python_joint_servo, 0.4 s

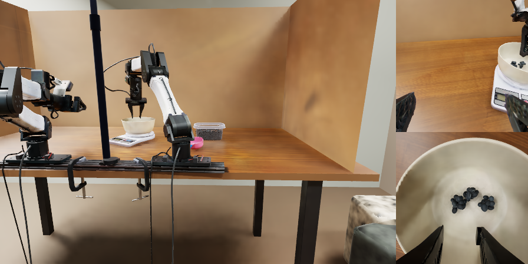R joints 35 137 133 -76 1 15, 417 32 124, 15 8 -99, 33 -94 -3, 29. L joints 19 23 12 -7 29 8, 255 255 185, 95 -17 -27, -18 -98 0, 95. Camera -767 -351 290, 98 6 -20, 6 -100 0
right.servo_j([0.606, 2.384, 2.314, -1.335, 0.026, 0.268])
right.gripper.move(0.029)
left.servo_j([0.337, 0.401, 0.209, -0.126, 0.500, 0.145])
left.gripper.move(0.095)

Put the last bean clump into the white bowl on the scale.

right.servo_j([0.463, 2.268, 2.290, -1.410, -0.001, 0.179])
right.gripper.move(0.026)
left.gripper.move(0.096)
